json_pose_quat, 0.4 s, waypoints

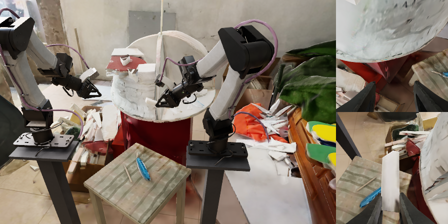R 188 -90 688, 15 78 -60, 98 -18 1, 17. L 301 209 672, 48 -64 -60, -83 -56 -6, 43. Camera -647 -187 1158, 85 6 -52, 7 -100 0
{"right": {"position": [0.188, -0.090, 0.688], "rotation": [0.283, -0.686, -0.575, -0.343], "gripper": 0.017}, "left": {"position": [0.301, 0.209, 0.672], "rotation": [0.185, 0.784, -0.430, 0.407], "gripper": 0.043}}

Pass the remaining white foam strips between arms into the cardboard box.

{"right": {"position": [0.171, -0.042, 0.703], "rotation": [0.333, -0.642, -0.594, -0.354], "gripper": 0.000}, "left": {"position": [0.227, 0.169, 0.699], "rotation": [0.274, 0.723, -0.521, 0.362], "gripper": 0.044}}
